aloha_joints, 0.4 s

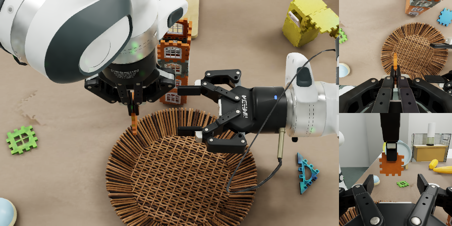R joints -7 3 23 -143 102 101 -147, 400 1 181, -3 100 -2, 100 3 0, 72. L joints -16 -11 -24 -122 -5 112 -38, 389 73 206, 0 0 -100, 5 -100 0, 6. Camera -7 2 867, 50 2 -86, 4 -100 0
[-0.278, -0.191, -0.420, -2.133, -0.090, 1.949, -0.669, 0.07, -0.121, 0.050, 0.410, -2.501, 1.787, 1.763, -2.572, 0.82]

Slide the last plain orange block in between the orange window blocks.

[-0.278, -0.191, -0.420, -2.135, -0.090, 1.949, -0.672, 0.00, -0.126, 0.036, 0.400, -2.520, 1.777, 1.718, -2.577, 0.82]
